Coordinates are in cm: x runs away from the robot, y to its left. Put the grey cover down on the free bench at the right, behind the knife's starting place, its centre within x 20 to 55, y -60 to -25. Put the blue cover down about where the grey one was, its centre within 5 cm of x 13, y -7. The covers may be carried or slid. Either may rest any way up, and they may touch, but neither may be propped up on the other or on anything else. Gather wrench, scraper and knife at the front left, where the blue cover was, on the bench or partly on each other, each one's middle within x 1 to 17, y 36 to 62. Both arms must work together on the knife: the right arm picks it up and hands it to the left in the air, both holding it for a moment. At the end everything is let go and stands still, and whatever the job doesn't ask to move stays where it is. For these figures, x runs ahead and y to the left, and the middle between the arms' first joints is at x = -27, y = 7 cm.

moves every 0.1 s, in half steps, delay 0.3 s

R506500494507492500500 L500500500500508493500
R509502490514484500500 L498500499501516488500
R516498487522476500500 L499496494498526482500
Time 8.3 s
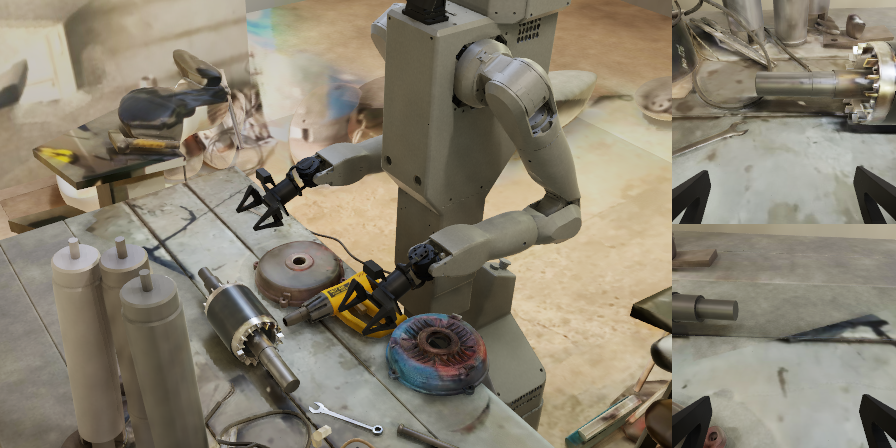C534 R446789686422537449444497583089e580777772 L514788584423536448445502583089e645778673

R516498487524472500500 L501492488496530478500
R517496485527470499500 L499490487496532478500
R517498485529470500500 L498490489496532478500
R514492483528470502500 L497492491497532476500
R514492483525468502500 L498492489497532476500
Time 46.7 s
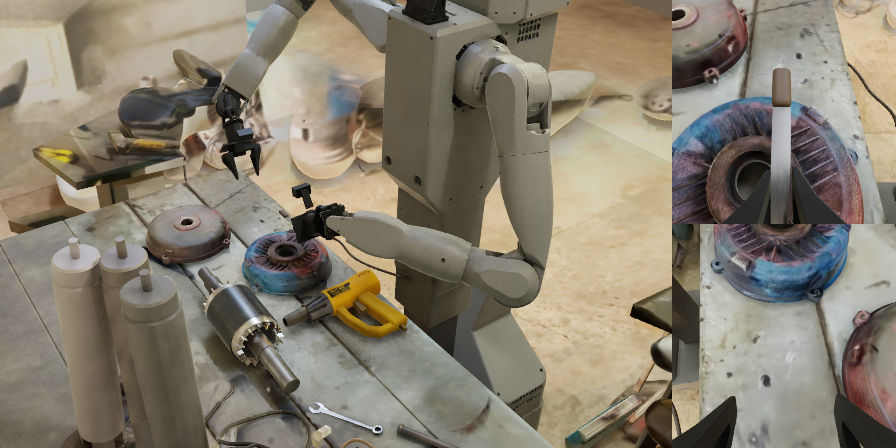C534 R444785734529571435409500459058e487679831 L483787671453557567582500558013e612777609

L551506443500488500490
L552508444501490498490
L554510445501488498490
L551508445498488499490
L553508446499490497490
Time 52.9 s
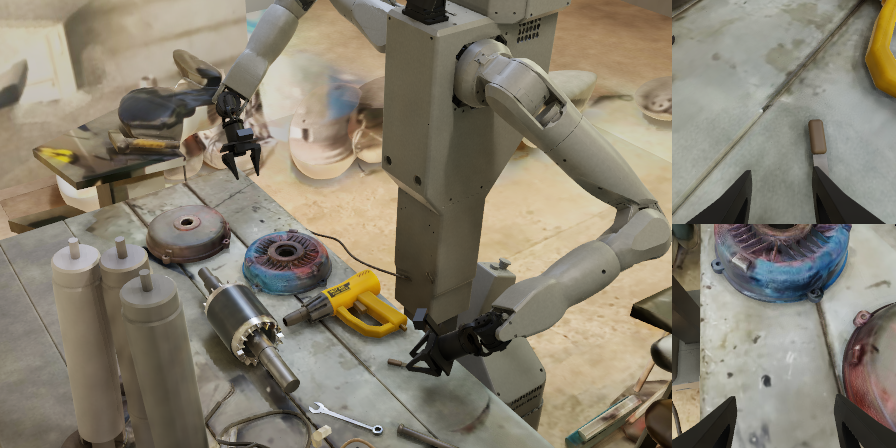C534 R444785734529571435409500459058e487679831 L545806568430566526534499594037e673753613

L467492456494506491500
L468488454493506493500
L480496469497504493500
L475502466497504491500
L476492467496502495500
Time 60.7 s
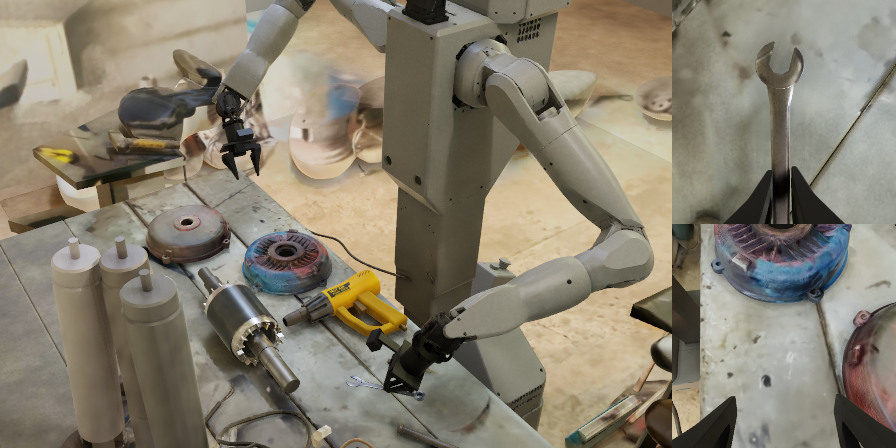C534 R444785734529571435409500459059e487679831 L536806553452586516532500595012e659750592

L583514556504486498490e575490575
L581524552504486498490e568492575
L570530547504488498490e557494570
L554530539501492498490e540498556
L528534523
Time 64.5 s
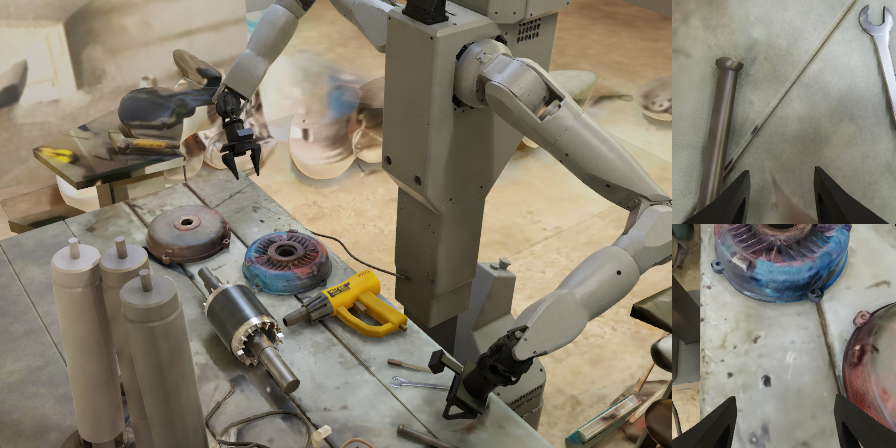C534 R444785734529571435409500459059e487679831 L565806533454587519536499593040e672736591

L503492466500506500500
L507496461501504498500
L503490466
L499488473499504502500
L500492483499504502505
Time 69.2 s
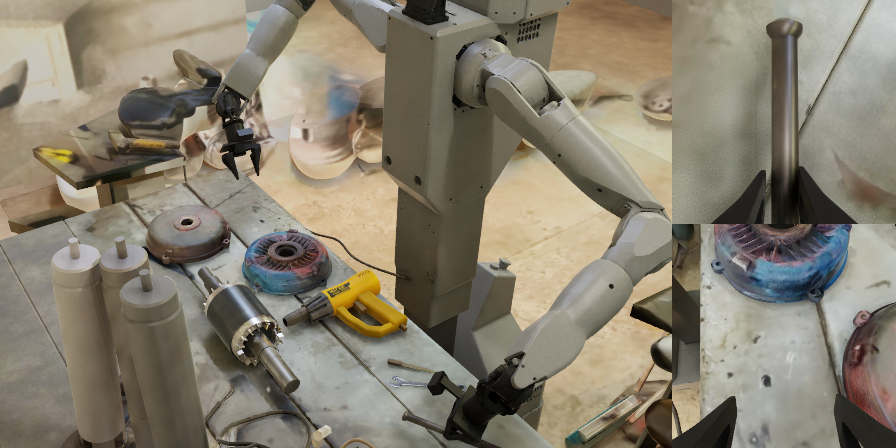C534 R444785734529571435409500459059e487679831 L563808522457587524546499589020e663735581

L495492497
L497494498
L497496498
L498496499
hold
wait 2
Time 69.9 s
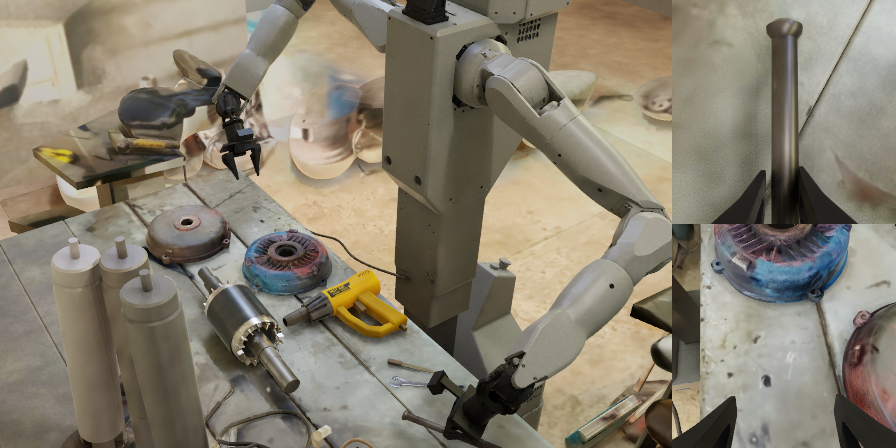C534 R444785734529571435409500459059e487679831 L562807522456587524546499589020e663734581

hold
L504502519500494500490
L506502538500488500490
L511506563503484499490
L512516557504490498490
L516520566506488499490
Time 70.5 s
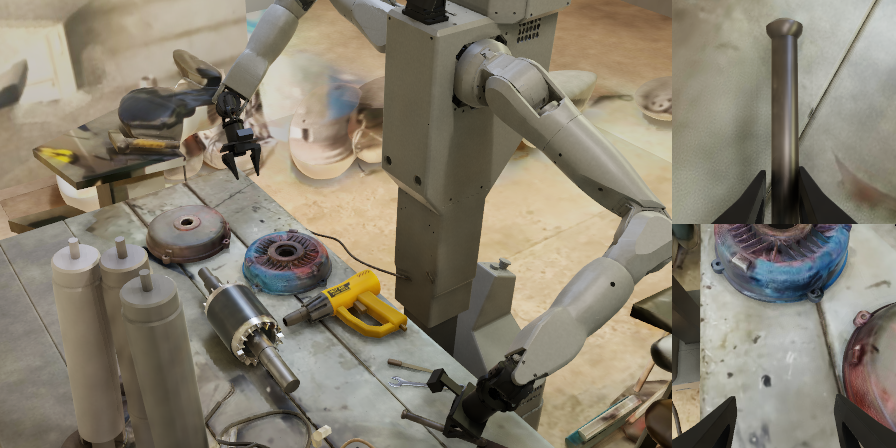C534 R444785734529571435409500459059e487679831 L562804522454587520542502591020e666735583

L515512568503482499490
L512502575500478500490
L515518585503482499490
L517528579503484499490
L515526553503488499490
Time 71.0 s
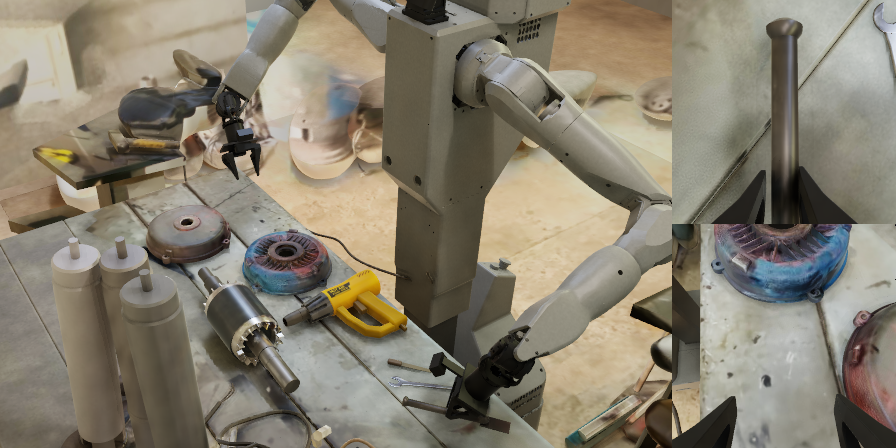C534 R444785734529571435409500459059e487679831 L564804536453587513528500596020e674737593

L507526526500494500490
L500528507
L498526499
L500522500
L500516500
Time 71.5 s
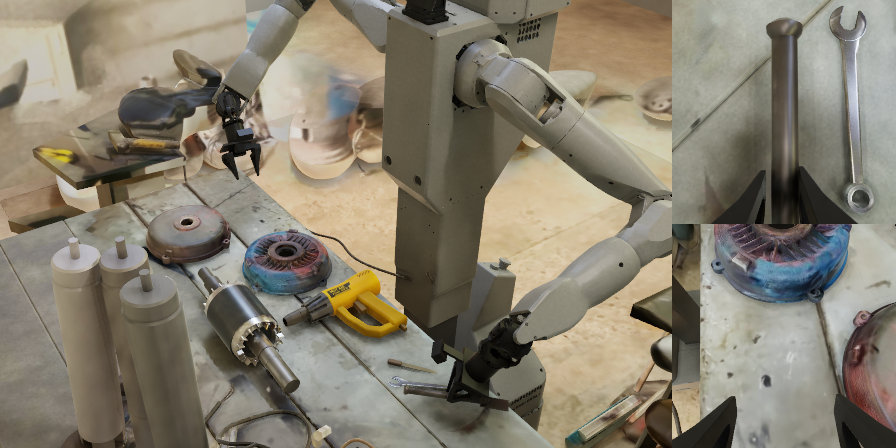C534 R444785734529571435409500459059e487679831 L567811548452587511519498598020e679741604

L500516500
L497516501
L498516499
L498516499
L498512499
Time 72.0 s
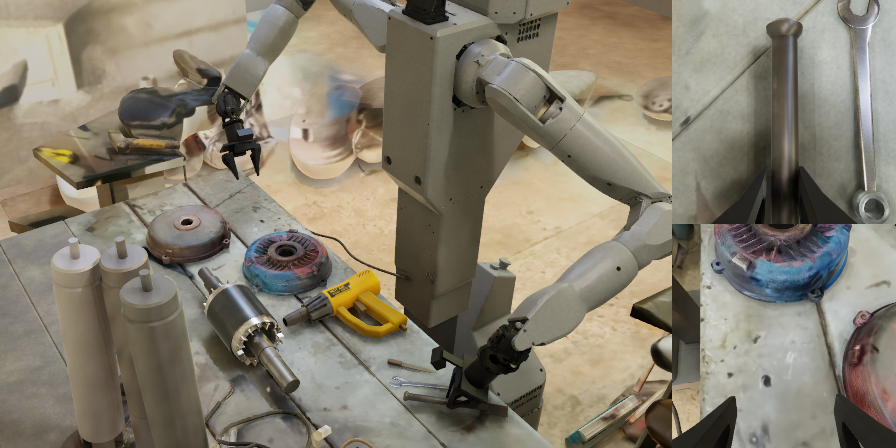C534 R444785734529571435409500459059e487679831 L567815548453587511519498598020e678743604

L498508499499500502526
L499504502499500502526
L501504503500500500522
L502508504
L504510505
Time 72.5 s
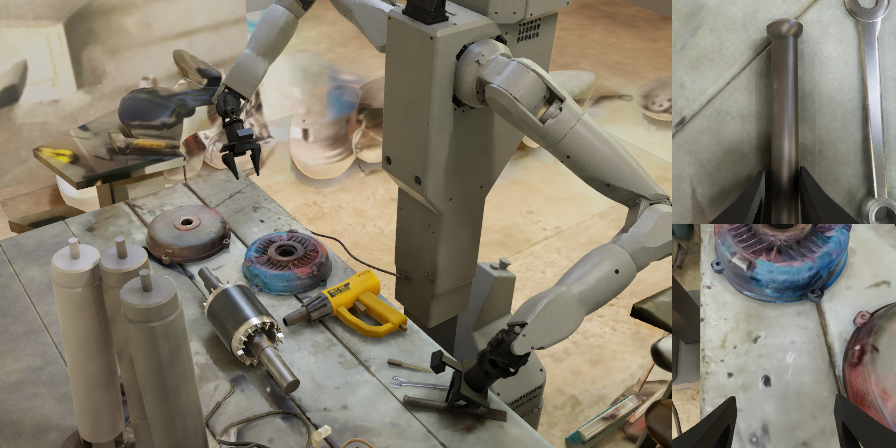C534 R444785734529571435409500459059e487679831 L566816547452587510519499598040e677743604

L503508502
L503506502
L503504502
hold
hold
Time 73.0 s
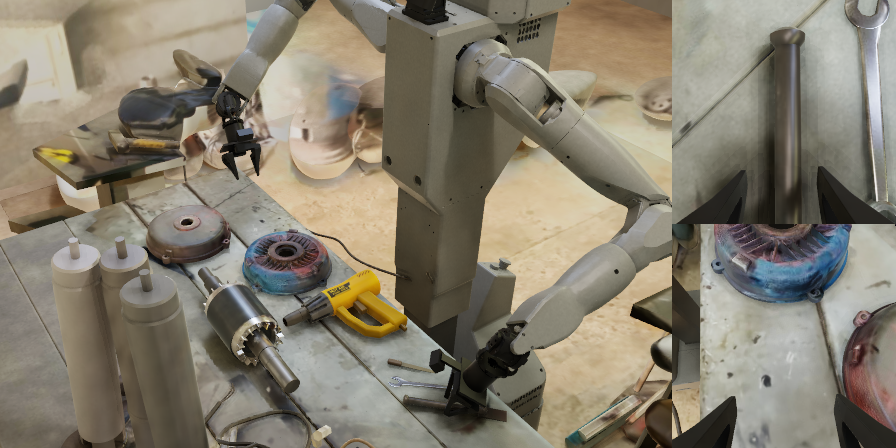C534 R444785734529571435409500459059e487679831 L566816548451587511519499598043e677744605

L500480500
L500462500
L503440499
L508430503
L518428502500500500508
L523432501500500500508
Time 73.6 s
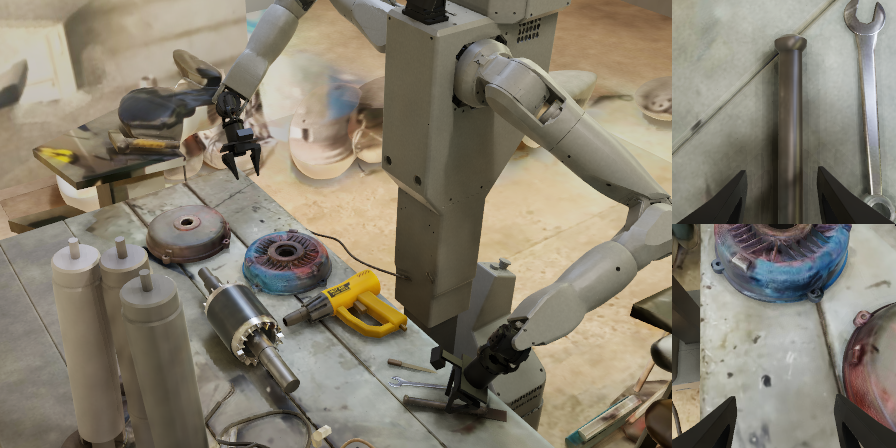C534 R444785734529571435409500459059e487679831 L566810547451587509518500598043e679742605

L527436503501502498511
L528438505501502498507e515496520
L522448503501500498507e507510522
L514460500
L504482505
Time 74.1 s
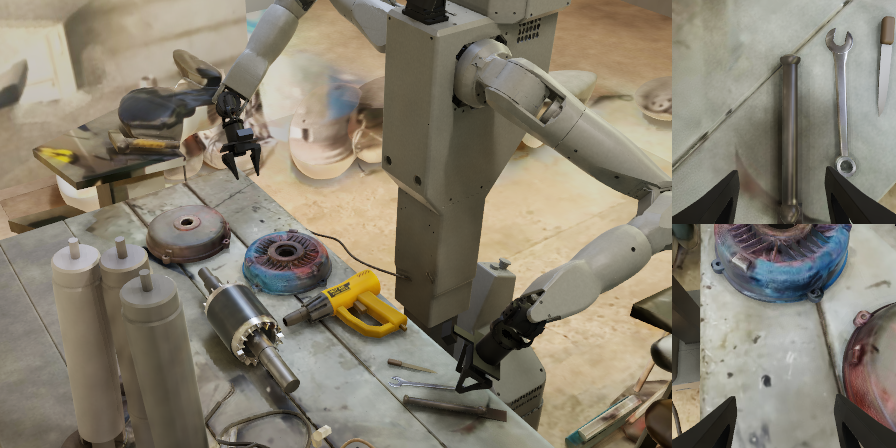C534 R444785734529571435409500459059e487679831 L572792546452587510520499598056e684737606

L502494504
hold
hold
hold
hold
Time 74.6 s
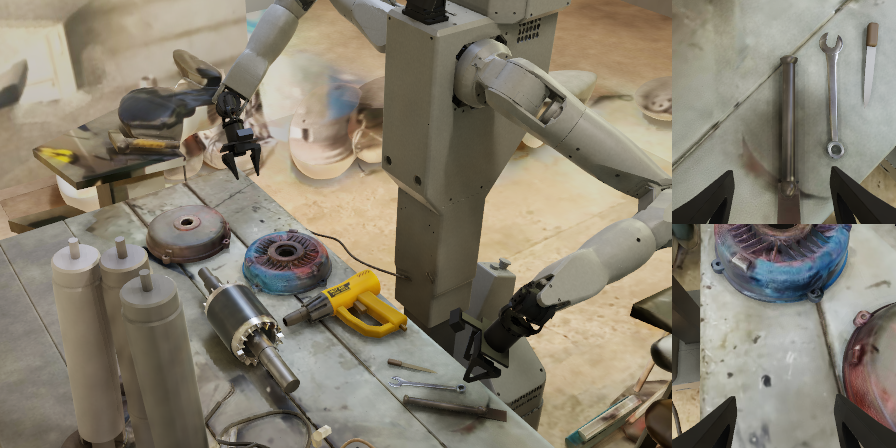C534 R444785734529571435409500459059e487679831 L573787545451587509518500598060e685738608

hold
hold
hold
hold
hold
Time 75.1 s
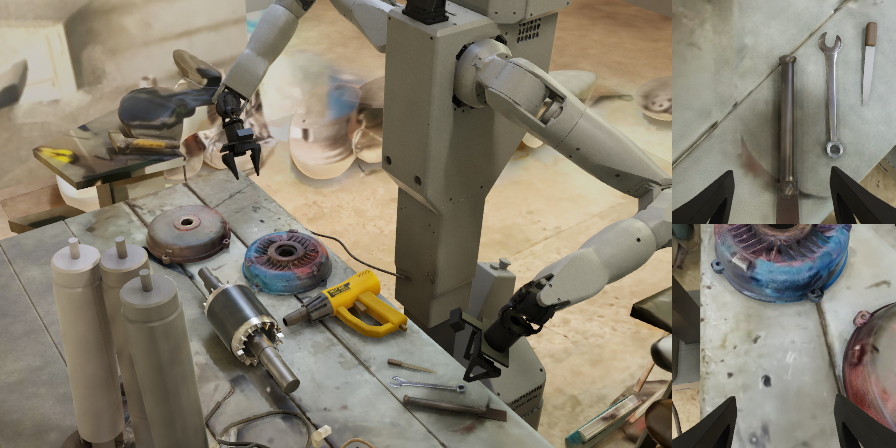C534 R444785734529571435409500459059e487679831 L573787546451587509518500598060e685737608

hold
hold
hold
hold
hold
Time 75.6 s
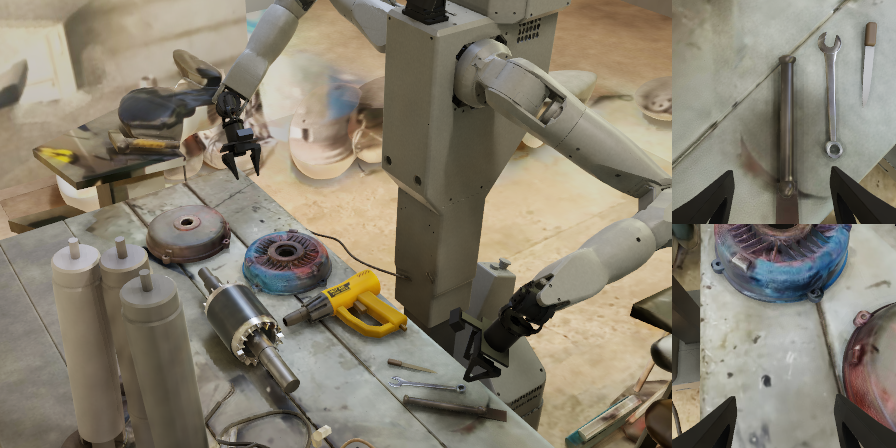C534 R444785734529571435409500459059e487679831 L573787546451587509518500598060e685737608

done
